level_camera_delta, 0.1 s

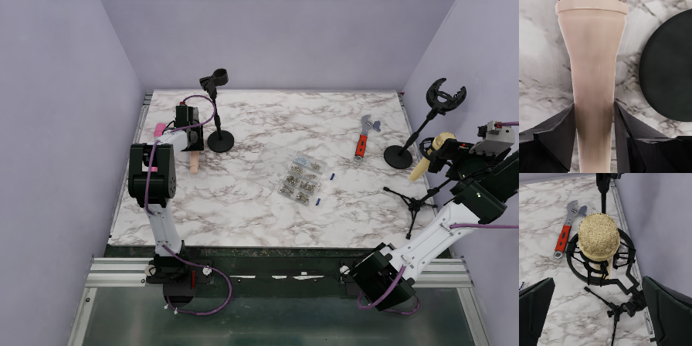R 510 617 416, 17 30 94, 98 -1 -18, 86. L -246 914 655, -3 80 60, 100 0 5, 34. Camera 936, 1 86 51, 100 -1 0

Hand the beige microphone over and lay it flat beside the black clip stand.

R500500500500500500501 L501501498499500500466
